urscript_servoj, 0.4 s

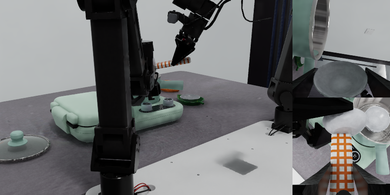R joints 49 79 77 -59 3 3, 229 -62 208, 34 33 -88, 70 -71 1, 33. L joints -49 87 27 61 -4 -98, 286 -9 192, 70 -71 -2, 14 11 98, 78. Camera -440 593 361, 75 -61 -27, -63 -78 0
servoj([0.8486, 1.3781, 1.3437, -1.0297, 0.0440, 0.0437]) # right
rq_move(158) # right
servoj([-0.8551, 1.5261, 0.4736, 1.0642, -0.0721, -1.7118]) # left
rq_move(29) # left

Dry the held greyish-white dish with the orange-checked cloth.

servoj([0.8415, 1.3379, 1.3255, -1.0378, 0.0391, 0.0413]) # right
rq_move(194) # right
servoj([-0.8608, 1.5261, 0.4736, 1.0642, -0.0669, -1.7118]) # left
rq_move(65) # left
